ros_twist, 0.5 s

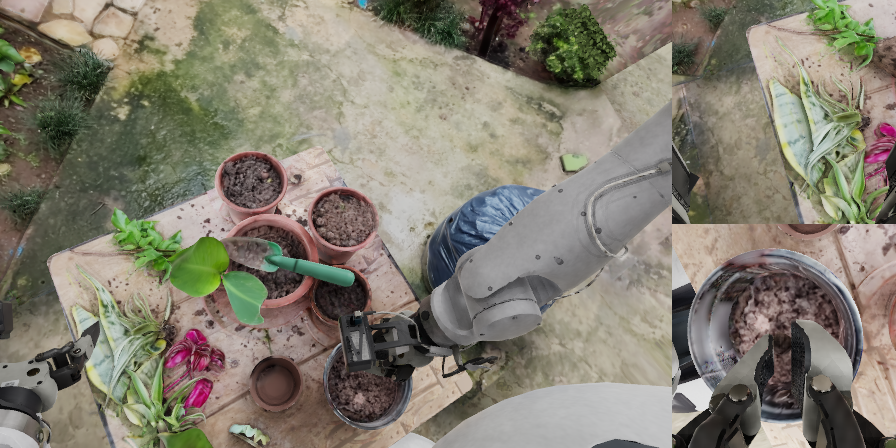R 235 -32 154, 4 52 -85, 92 -35 -17, 10. L 452 345 229, 79 -23 -58, -27 -96 1, 121. Camera 191 177 890, 32 -33 -89, -47 -87 15

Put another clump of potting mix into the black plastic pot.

right_twist: {linear: {x: -0.034, y: 0.044, z: -0.074}, angular: {x: 0.05, y: 0.03, z: -0.01}}
right_gripper: {position: 0.005}
left_twist: {linear: {x: 0.000, y: 0.000, z: 0.000}, angular: {x: 0.00, y: 0.00, z: 0.00}}
left_gripper: {position: 0.121}
